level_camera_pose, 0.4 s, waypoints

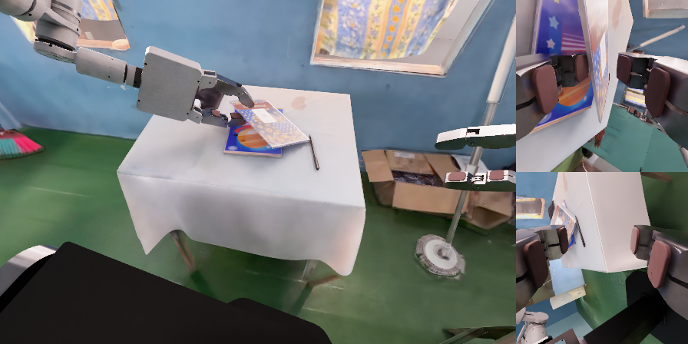R 423 403 372, -68 57 46, 47 82 -32, 101. L -32 432 599, 87 46 18, 45 -89 11, 43. Base. Head 19 50. Camera 503, 0 76 65, 100 0 0
R606601343432557546547582468101 L492608400587546518545411511043 B500500500 E500500

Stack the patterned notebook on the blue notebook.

R606601343432557546547582467101 L492608400587546518545411511101 E499500
